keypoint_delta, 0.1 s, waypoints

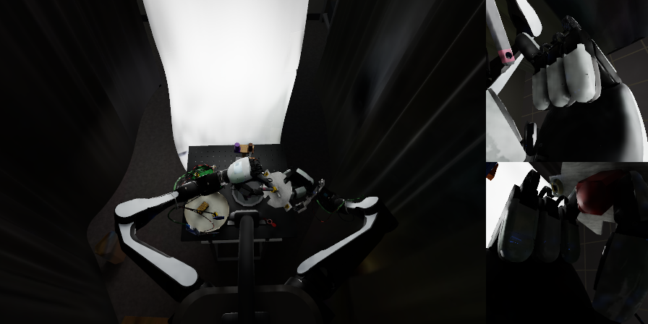R 155 945 485, -75 -53 -39, 45 1 -89, 26, tips 40 97 68, 43 48 76, 23 76 1, 39 72 -12, 53 71 -25. L 91 885 458, 72 32 -62, 57 -78 26, 31, tips 33 -102 76, 36 -48 83, 15 -76 10, 30 -76 -4, 44 -76 -15. Camera 1157, 1 84 54, 100 -1 0

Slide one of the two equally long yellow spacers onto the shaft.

R501500498510501479486500525t500500500i500500500 L504513501505485501499493492t500501500i500500500m500500500r500500500
